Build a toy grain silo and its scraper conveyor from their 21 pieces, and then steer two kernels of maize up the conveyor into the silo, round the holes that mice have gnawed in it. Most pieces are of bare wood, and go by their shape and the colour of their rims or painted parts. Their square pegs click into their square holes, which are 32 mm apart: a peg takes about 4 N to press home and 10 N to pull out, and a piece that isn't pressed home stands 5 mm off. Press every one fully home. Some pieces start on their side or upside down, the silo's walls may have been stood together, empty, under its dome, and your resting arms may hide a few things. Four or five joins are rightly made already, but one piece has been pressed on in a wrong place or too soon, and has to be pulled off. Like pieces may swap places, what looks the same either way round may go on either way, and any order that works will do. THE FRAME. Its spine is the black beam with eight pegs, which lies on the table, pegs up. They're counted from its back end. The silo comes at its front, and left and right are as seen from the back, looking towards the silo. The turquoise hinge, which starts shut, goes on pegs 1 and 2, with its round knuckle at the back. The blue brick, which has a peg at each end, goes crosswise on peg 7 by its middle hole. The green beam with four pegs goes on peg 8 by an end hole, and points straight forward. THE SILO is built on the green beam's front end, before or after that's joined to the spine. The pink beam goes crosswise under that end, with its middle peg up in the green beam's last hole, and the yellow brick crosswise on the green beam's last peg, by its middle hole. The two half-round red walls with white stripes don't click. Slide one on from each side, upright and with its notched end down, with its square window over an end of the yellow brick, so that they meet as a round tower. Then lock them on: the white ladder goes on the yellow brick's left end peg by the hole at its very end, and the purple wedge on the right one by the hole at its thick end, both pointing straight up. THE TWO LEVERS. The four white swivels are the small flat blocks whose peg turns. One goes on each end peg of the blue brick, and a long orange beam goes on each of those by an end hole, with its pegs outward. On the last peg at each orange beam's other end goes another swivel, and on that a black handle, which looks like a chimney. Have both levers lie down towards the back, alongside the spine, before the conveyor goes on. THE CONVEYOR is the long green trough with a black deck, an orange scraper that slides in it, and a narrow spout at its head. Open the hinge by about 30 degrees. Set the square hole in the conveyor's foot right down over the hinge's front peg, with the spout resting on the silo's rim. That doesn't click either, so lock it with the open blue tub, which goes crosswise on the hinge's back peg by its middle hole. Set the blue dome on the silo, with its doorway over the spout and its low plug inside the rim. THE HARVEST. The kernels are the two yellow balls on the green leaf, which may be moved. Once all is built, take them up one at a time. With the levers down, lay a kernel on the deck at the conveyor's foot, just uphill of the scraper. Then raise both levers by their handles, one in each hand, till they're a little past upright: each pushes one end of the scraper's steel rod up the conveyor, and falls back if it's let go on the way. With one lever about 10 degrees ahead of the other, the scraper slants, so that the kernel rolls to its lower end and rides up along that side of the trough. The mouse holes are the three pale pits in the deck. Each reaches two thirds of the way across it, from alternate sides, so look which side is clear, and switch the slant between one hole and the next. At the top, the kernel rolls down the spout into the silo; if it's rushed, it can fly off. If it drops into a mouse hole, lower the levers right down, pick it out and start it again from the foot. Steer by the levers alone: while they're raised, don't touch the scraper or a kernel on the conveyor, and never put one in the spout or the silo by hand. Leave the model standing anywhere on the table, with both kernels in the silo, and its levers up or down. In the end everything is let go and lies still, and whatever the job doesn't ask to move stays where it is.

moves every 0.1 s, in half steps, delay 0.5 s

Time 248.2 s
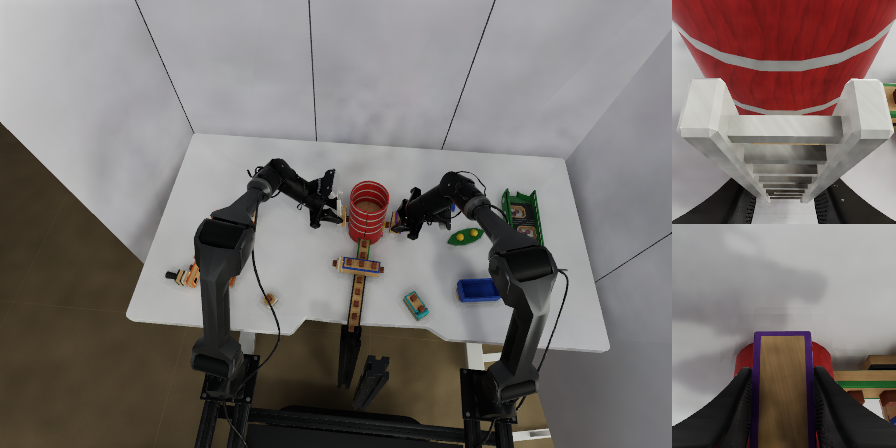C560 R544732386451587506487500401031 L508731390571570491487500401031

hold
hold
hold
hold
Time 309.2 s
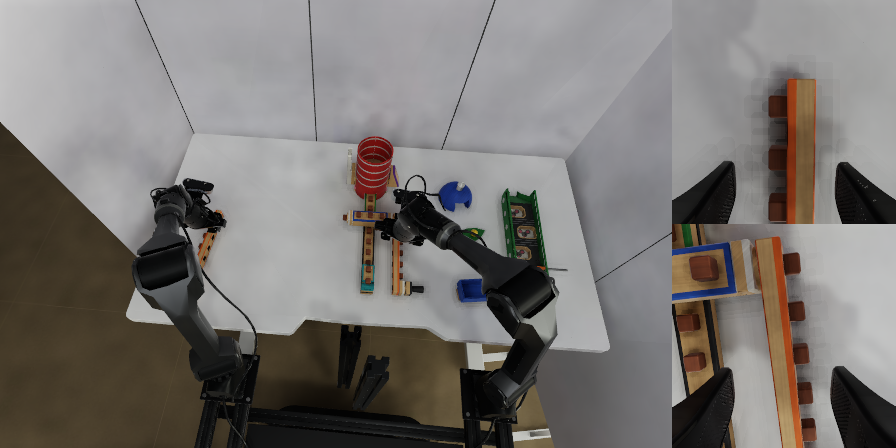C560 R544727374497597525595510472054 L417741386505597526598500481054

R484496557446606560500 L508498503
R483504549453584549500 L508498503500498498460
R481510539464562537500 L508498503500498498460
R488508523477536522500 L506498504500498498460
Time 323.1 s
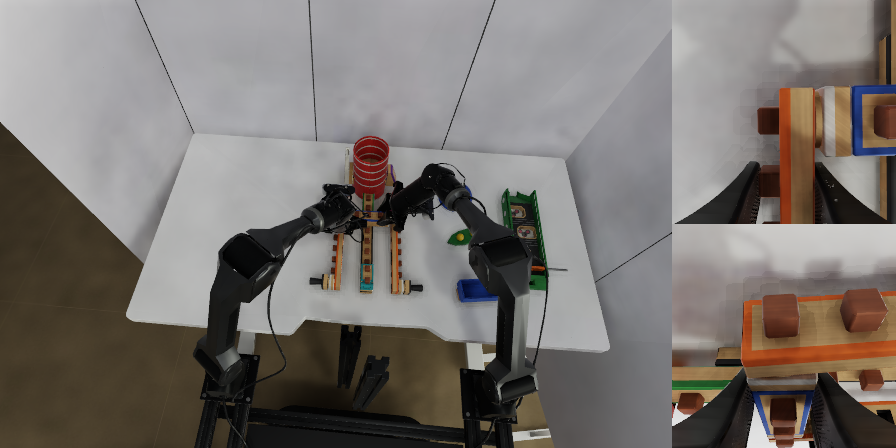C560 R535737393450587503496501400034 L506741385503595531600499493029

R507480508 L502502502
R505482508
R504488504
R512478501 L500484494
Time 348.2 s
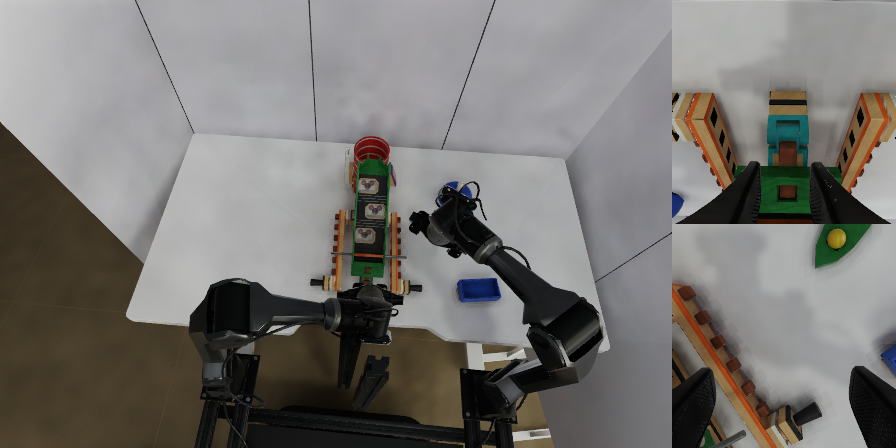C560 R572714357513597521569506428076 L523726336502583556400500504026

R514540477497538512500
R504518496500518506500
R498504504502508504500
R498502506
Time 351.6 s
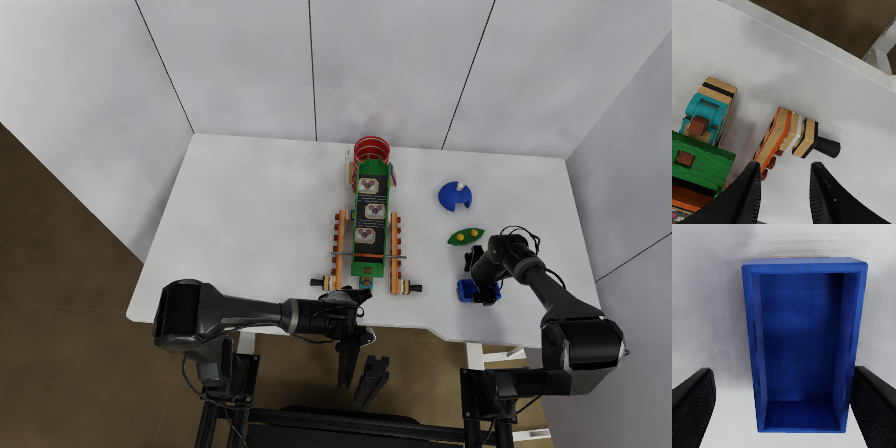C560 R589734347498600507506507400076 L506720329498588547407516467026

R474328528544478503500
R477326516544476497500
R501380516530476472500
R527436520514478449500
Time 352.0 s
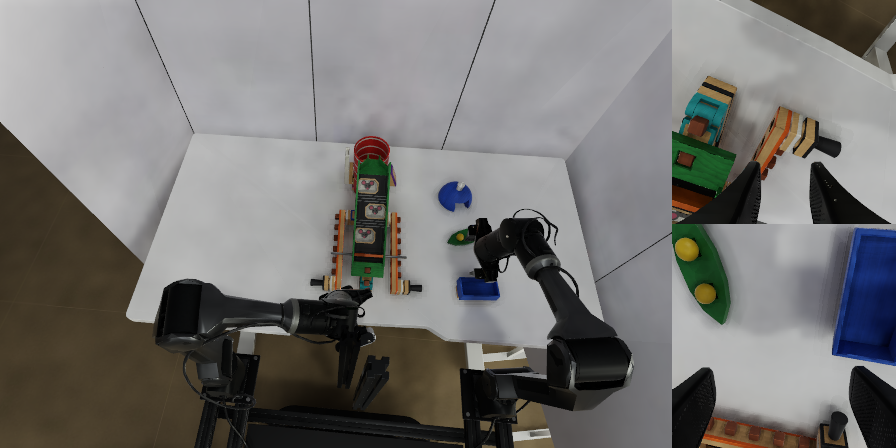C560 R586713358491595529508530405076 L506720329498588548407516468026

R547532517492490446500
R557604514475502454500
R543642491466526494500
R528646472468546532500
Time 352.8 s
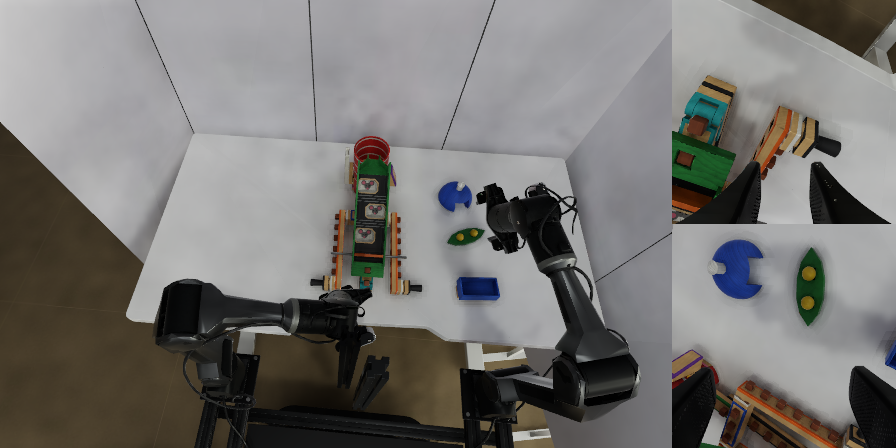C560 R589698364507591540530537412076 L506720329498588548407516467026

R502582410457472483500
R508572439475466482500
R508544471489474489500
R505522492498484494500
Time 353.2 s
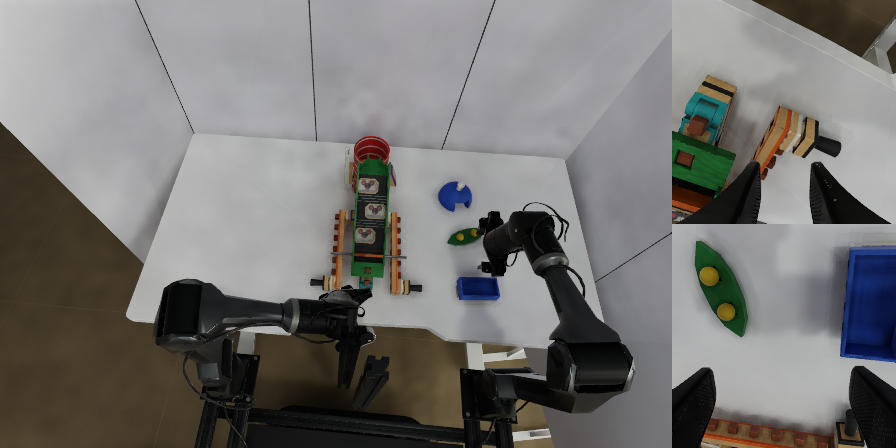C560 R590717354494598519490518402076 L506720329498588548407516467026

R502508502500492498500
R500504502
R500504500
hold
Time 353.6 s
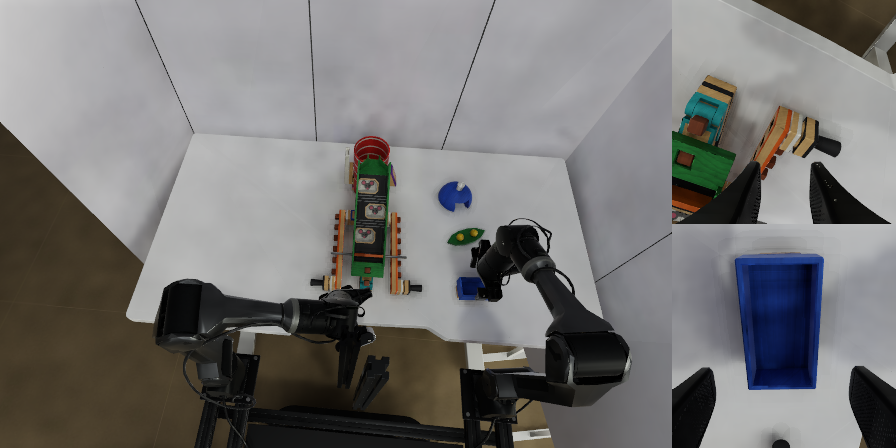C560 R591729341500600498504498400076 L506720329498588548407516467026

hold
hold
hold
hold
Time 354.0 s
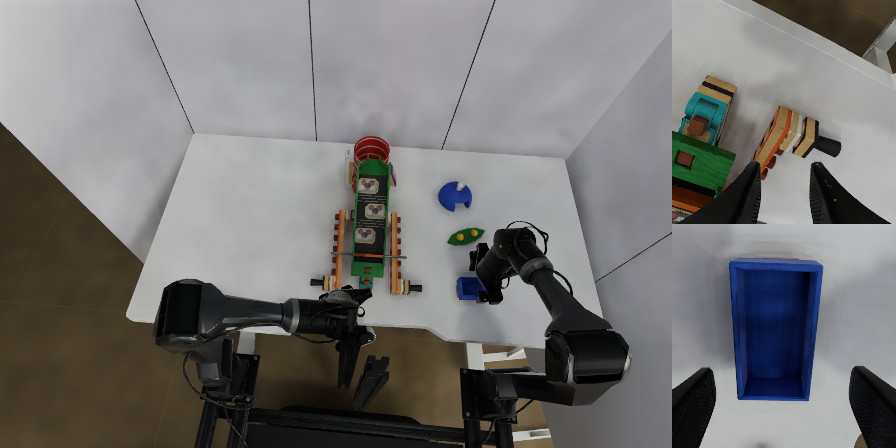C560 R591730341500600499505499400076 L506720329498588548407516467026

hold
R500518502500502498500 L486500507
R500536504500506498500 L473498516
R500546506500508500500 L458498525
R499546508502510500500 L446494530
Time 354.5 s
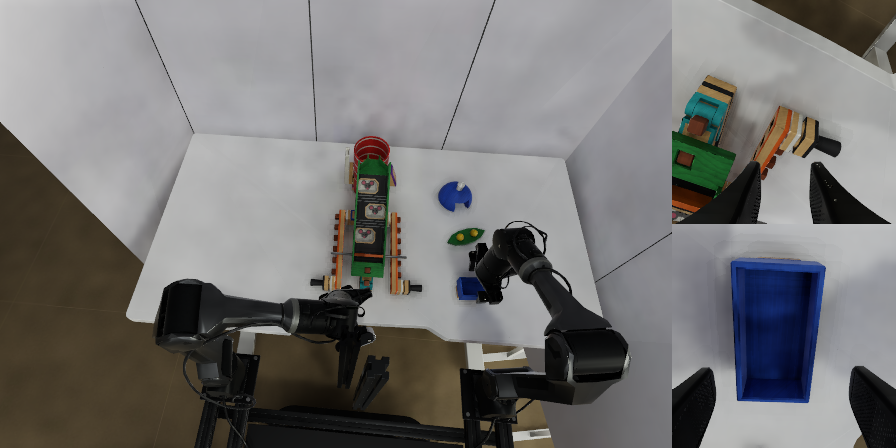C560 R591730341501600498507498400076 L506720329498588548407516467026

R499536508502510500500 L436492537
R499530508502510500500 L431492539
R500516506502506500500 L419490546
R500508502 L411488548500500498500
L424464533488474473500
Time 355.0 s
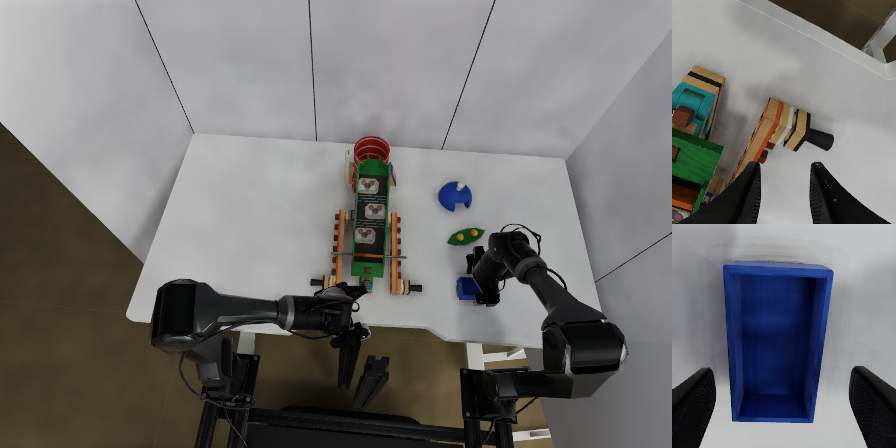C560 R591737342501600498505498400076 L499720333497588547407515467026

L441444514476450448500
R500500500500504500460 L479420489467432424500
R500498500500504500460 L514404475462426412500
R500498500500502500460 L531412458456426409500
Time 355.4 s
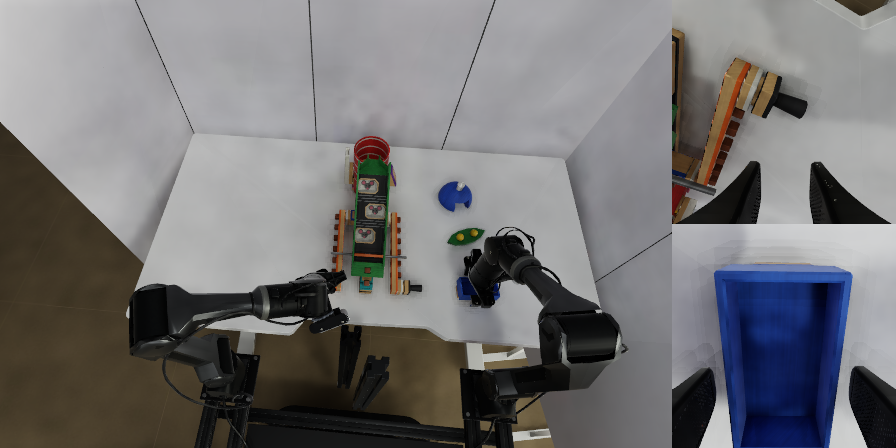C560 R591740343502600499503499400076 L488719341497588548407515466026

R500498500500502500460 L532426446447426407500
R500500500500502500460 L532446440441428408500
R500500502500500500460 L536456441439430408500
L537468451442432410500
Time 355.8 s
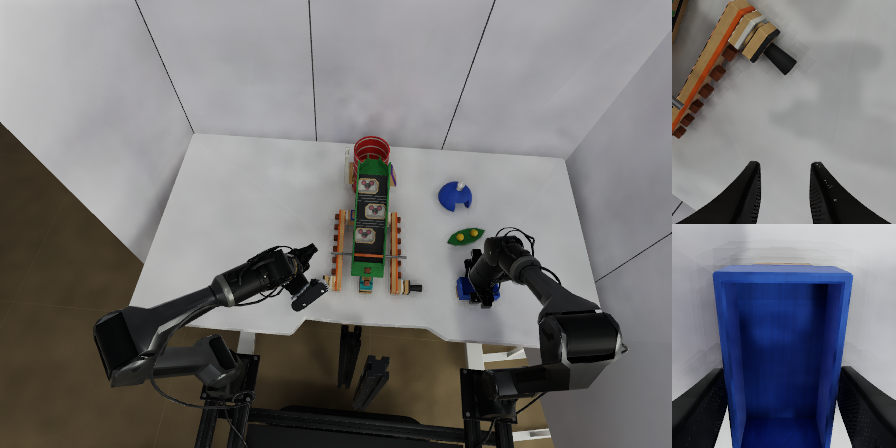C560 R591741343502600499502499400052 L482708343513592537432536436026

L538476463444432412500
R500480500 L531480480455442427500
R500458500 L523482490466454442500
R478440536524476494490 L514484497482472465500
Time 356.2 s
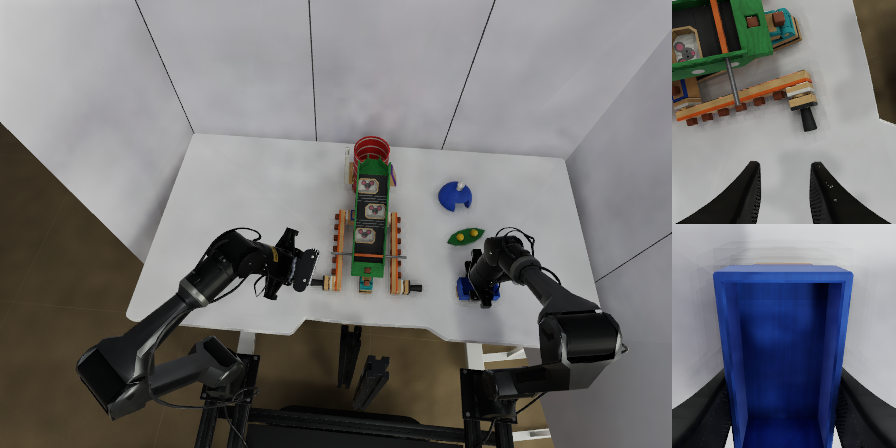C560 R591740343502600499501499400052 L486698335549584522490531405026

R459426569545452489490 L508488497491484481500
R430416587561424482490 L506490498497492490500
R415406596567408479490 L504494496497496492500
R409400577558396472490 L504494496500498494500
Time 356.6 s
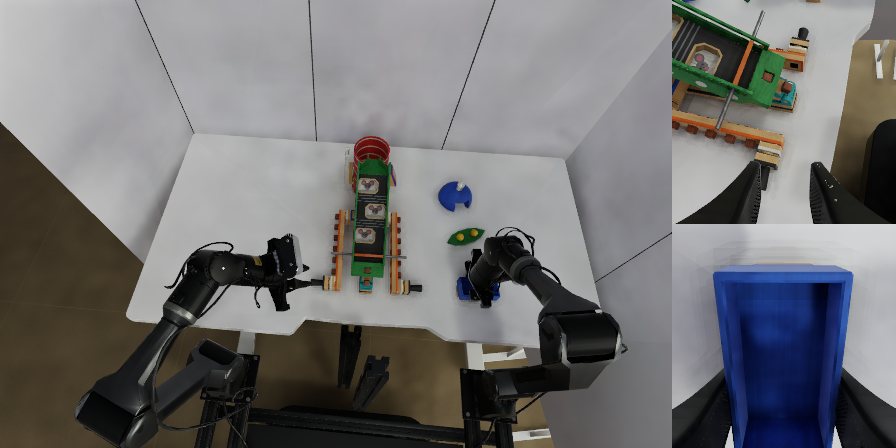C560 R591739343502600499501499400052 L489697332568570522525506403026

R410398558550390466490 L504496494500498494500
R426404533537390455490 L504496496
R437410518528390448490 L502496498
R456418501516392439490
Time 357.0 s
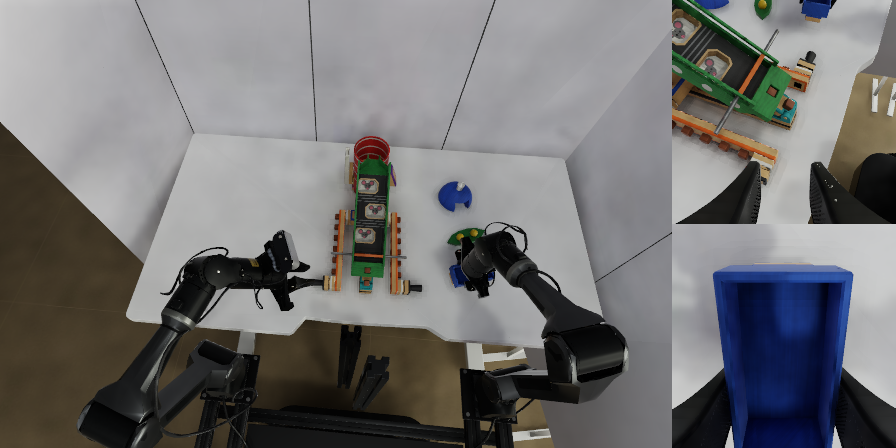C560 R581728352506597524535521409052 L490696332571566524531501405026

R473426488507396431490
R476428470499394434490
R473426456494392438490
R450422439497386454490
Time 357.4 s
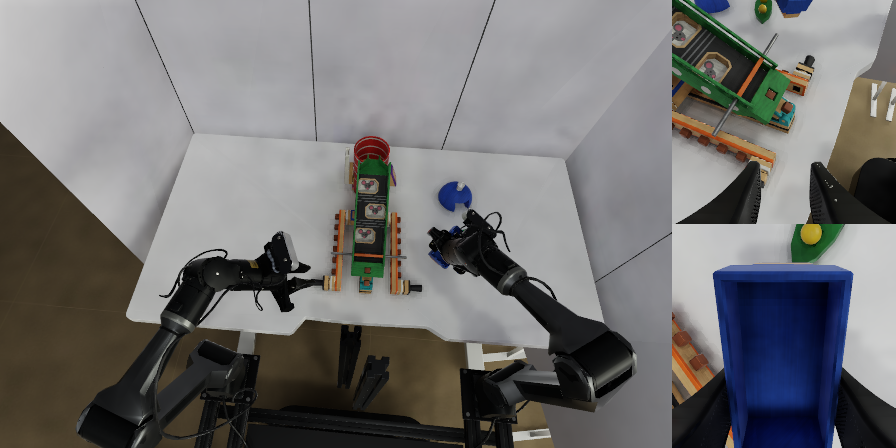C560 R567715358502588547585524453052 L490696331572565525532501405026

R432424423502382470490
R440448422516382475490
R455470429532386474490
R480502447548394465490
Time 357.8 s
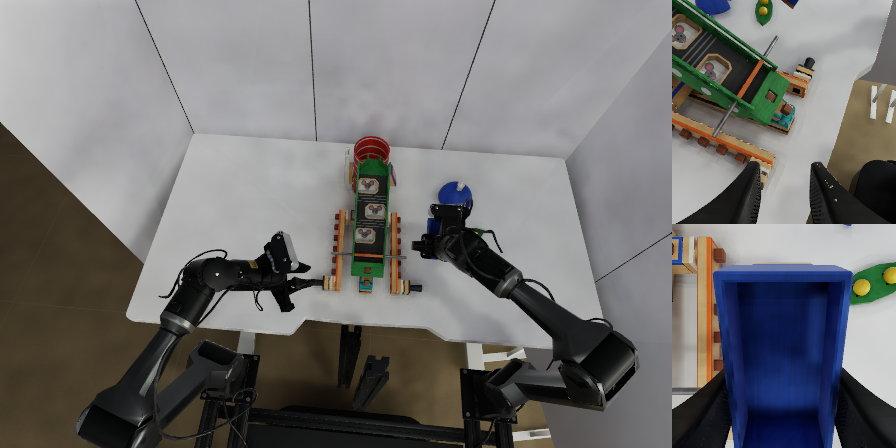C560 R562706355504587549599489511052 L490695331572565525532500405026

R493522464559400460490
R492540474563402453490
R482548477563402450490
R451554481545416449490
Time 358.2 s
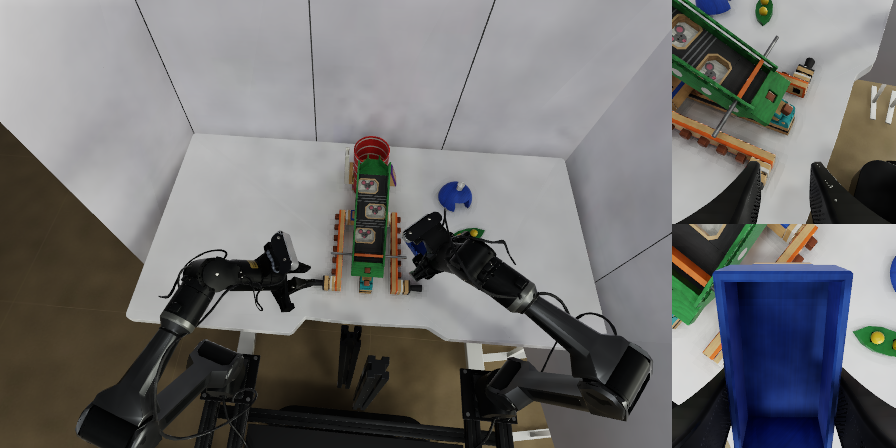C560 R554697342487586550568471567052 L490695331572564525532500405026

R423558483529432450490
R408548496504474466490
R404546507486510477490
R410538510477542488490
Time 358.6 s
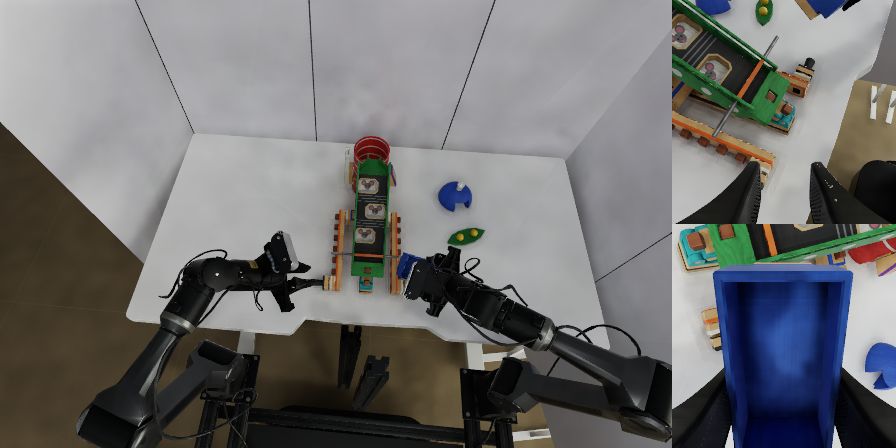C560 R554707336475573564506436576052 L490695331572564525532500405026

R420538510473558492490
R442538502476554494490
R458534497480546495490
R480518495488528499490
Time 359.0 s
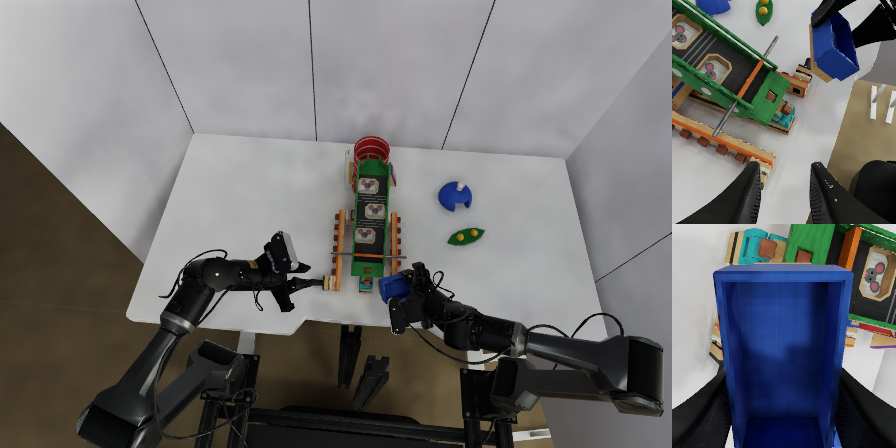C560 R541716335478576561478435573052 L490695331572564525532500405026

R492504495494514500490
R500496496498506500490
R500494498
R500494500
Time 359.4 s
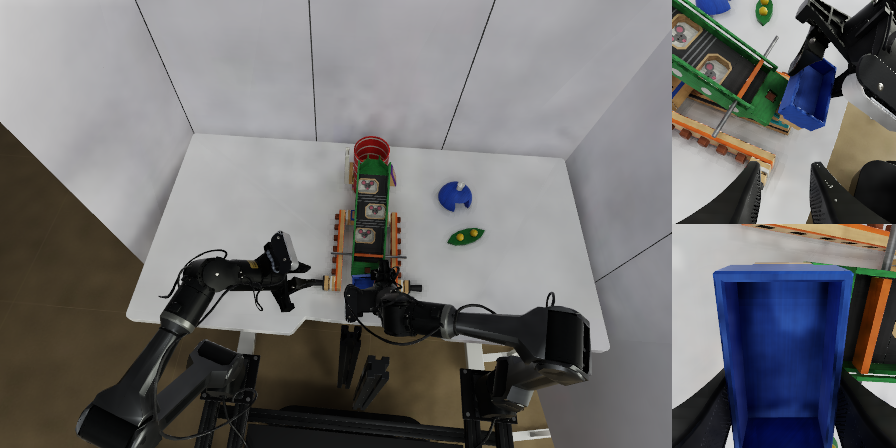C560 R528723336500584554498446584052 L490695331572564525532500405026

R500494500
R500496500
hold
R500506504
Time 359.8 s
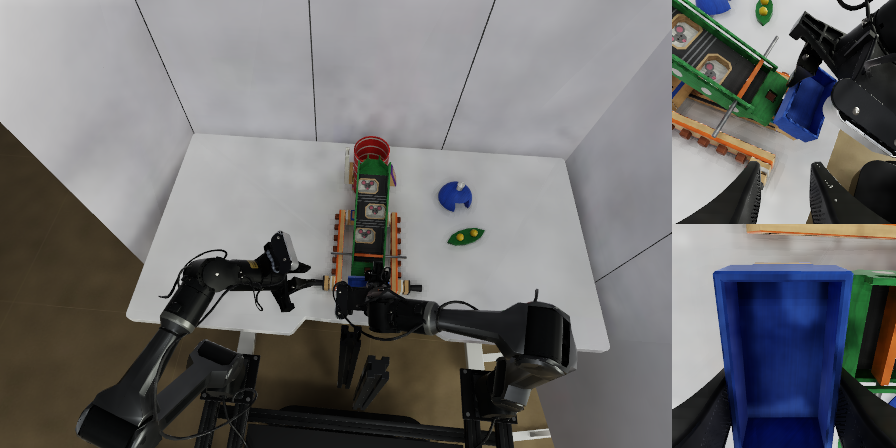C560 R528724335502585553500447585052 L490695331572564525532500405026

R501512508
R501512508
R498508506
R500506506
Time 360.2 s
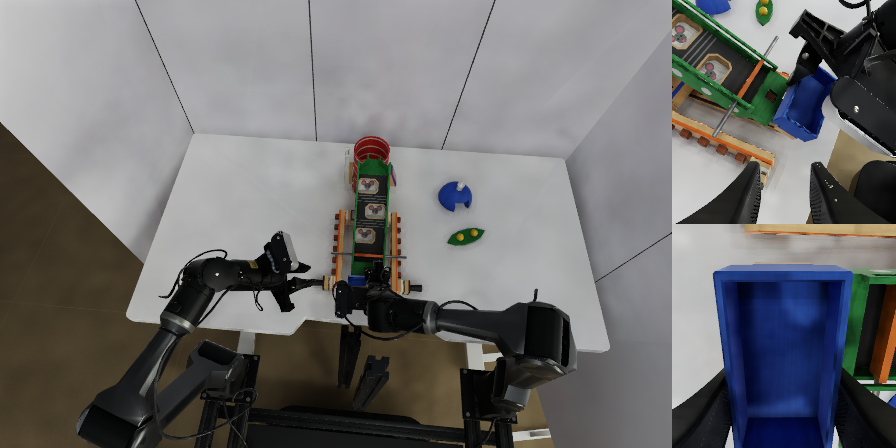C560 R528723335502585552501448585052 L490695331572564525532500405026

R500506504
R500504504
R500504506
R500504504
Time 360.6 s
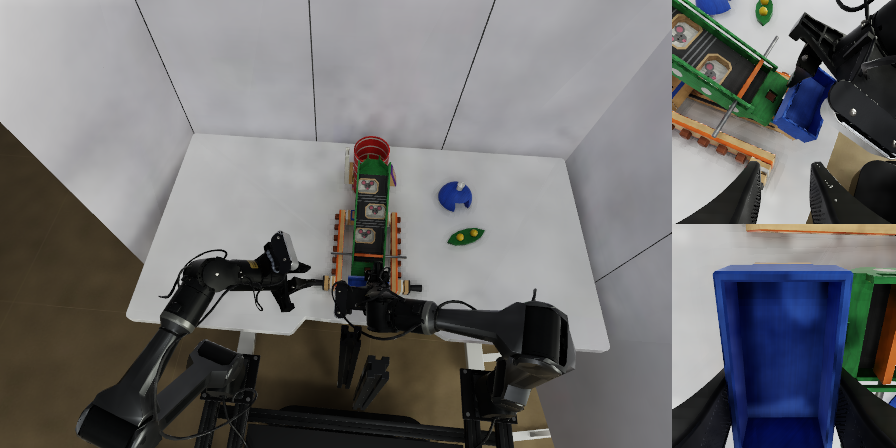C560 R528724335503585552501448585052 L490695331572564525532500405026

R500504504
hold
hold
hold
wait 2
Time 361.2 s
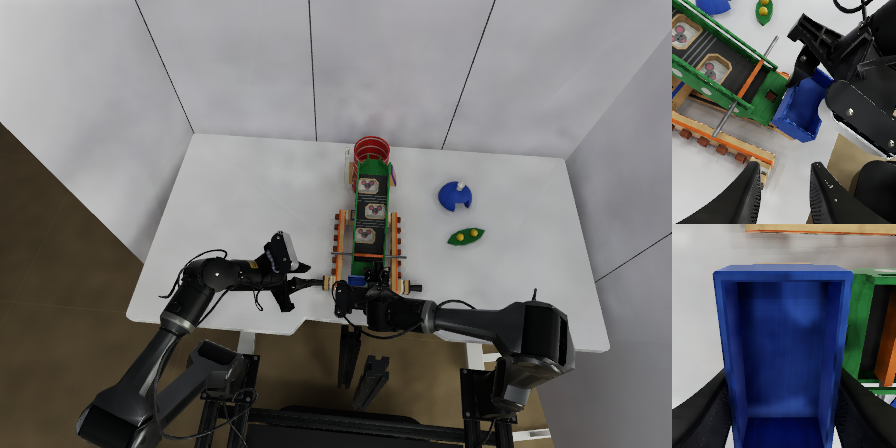C560 R528725336502585552501448585052 L490695331572564525532500405026

R500506504500500502490
R501512508500500504490
R501514510
R501512510
R499510508
R498508506
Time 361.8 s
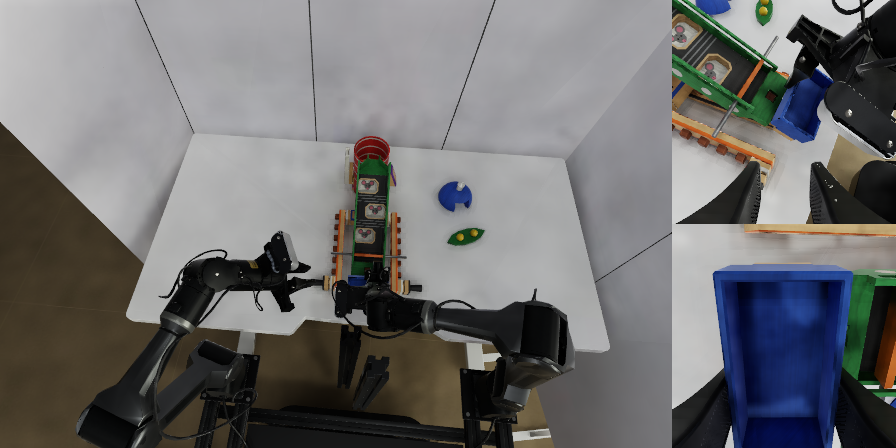C560 R528725336502585552501448585052 L490695331572564525532500405026

R500508504
R502506502
R502508502
R502508502
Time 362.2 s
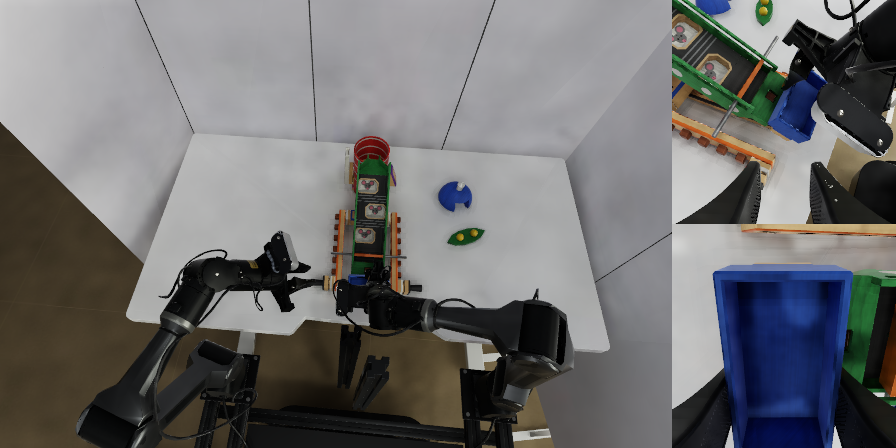C560 R528727338501585552502448585052 L490695331572564525532500405026

R502508502
R502506502
R502506502
R502506500
R502506498
R502504498
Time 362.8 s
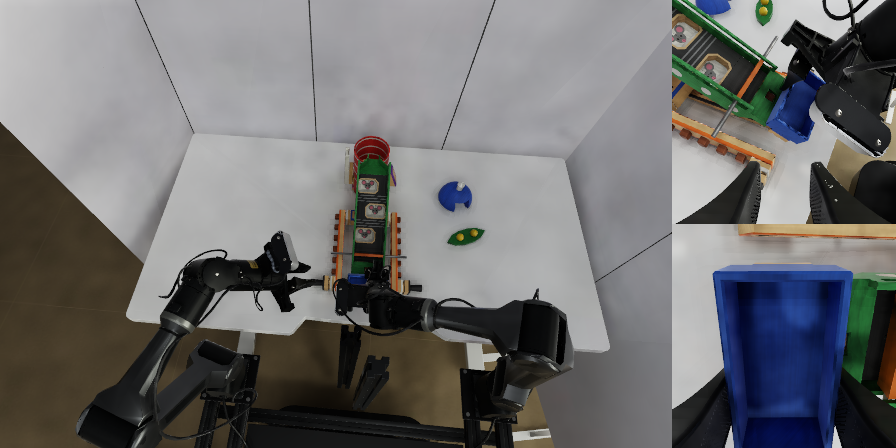C560 R528727338500585553502447585052 L490695331572564525532500405026

R500504498
R502504498
R502504498
R500504498
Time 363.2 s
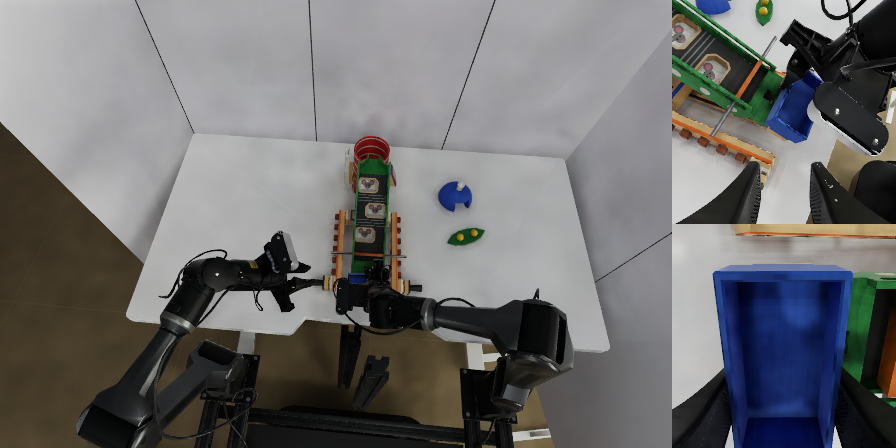C560 R528727339500585553502447585052 L490695331572564525532500405026

R500504500
R502504500
R502504500
R500510502
R500516506498498500490
R501520510496498500490
R499524514
R501530514494500498490
R501532510492498497490
R500500500500500500490
R500500500
R502496494
R502496494
R501490490 L490502503501498512500
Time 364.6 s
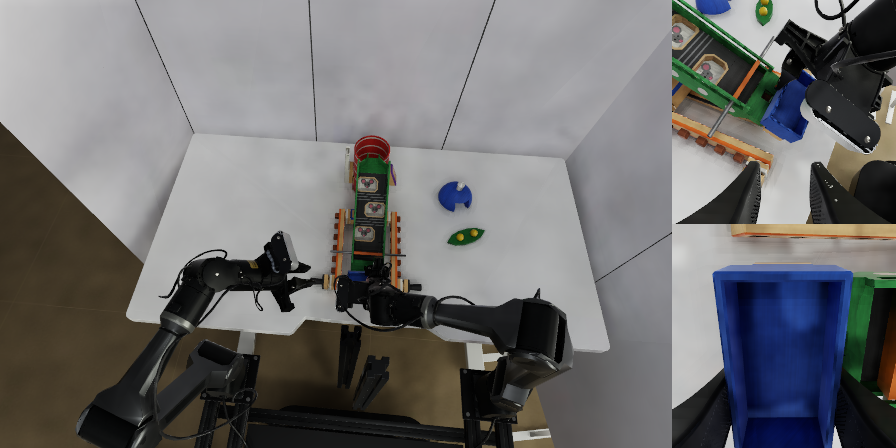C560 R528728340499585553504447585052 L490695331572564525532500405026

R501482486 L480504505504496524500
R511476481 L464500531501476536500
R519470481 L452496554497456542500
R539470479 L463514567470430530500
R555468480 L477544572445412516500
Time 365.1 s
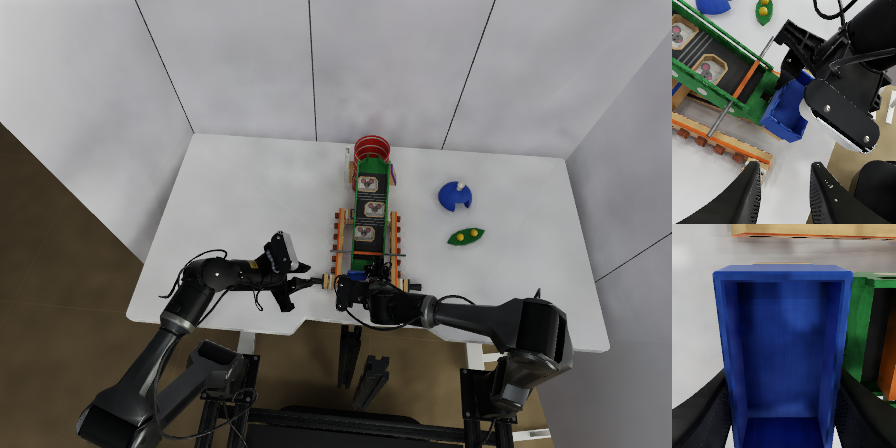C560 R528728340499585553504447585052 L490695331572565525532500405026

R573470483 L494580551420406504500
R579468486 L504600530410410496500
R586464490 L503610520410412506500
R590464490 L503614518413412518500
